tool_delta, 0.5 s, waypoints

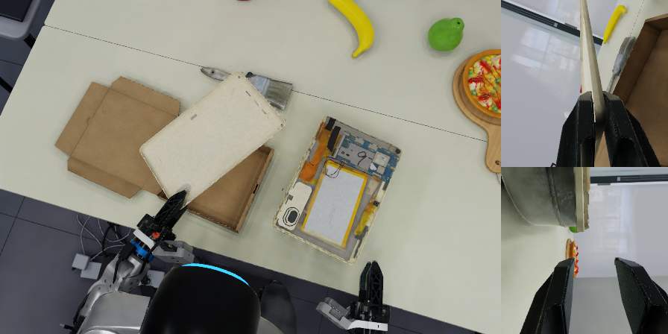R 219 837 48, 12 1 99, 3 -100 1, 31. L -122 808 173, 59 -2 81, 30 94 -19, 7. Camera 924, 0 96 27, 100 0 0

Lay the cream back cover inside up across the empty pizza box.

R510494492499505497499 L522541465483486539493
